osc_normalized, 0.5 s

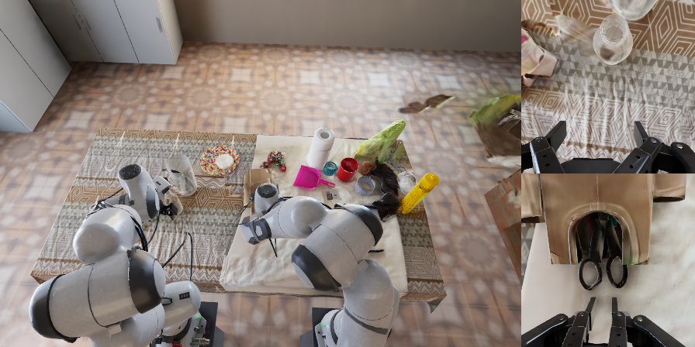R 390 1 18, 0 0 -100, 9 -100 0, 24. L 358 423 147, 0 0 -100, 13 -99 0, 88. Camera -101 3 1229, 54 2 -84, 5 -100 1

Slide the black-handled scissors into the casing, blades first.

[0.148, 0.014, -0.001, 0.000, 0.000, 0.000, 0.47, 0.000, 0.000, 0.000, 0.000, 0.000, 0.000, -0.99]
